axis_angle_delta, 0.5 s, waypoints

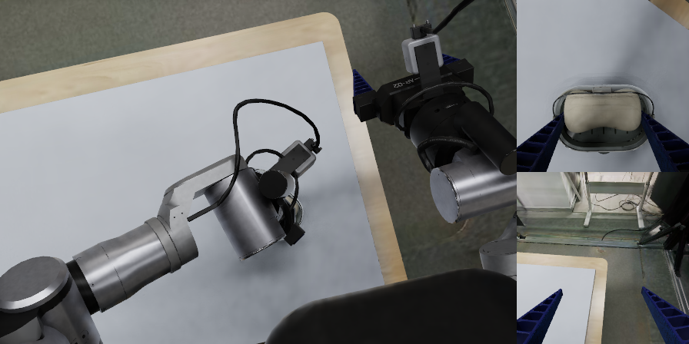R 439 -222 227, 81 11 -58, 12 -99 -2, 103. L 301 -12 56, 13 -22 -97, -85 -53 0, 95. Camera 163 38 1125, 18 -4 -98, -22 -98 0

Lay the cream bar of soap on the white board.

left position: 2.0 3.1 4.9; rotation: -0.59 -0.70 0.40 0.6; gripper: 8.4
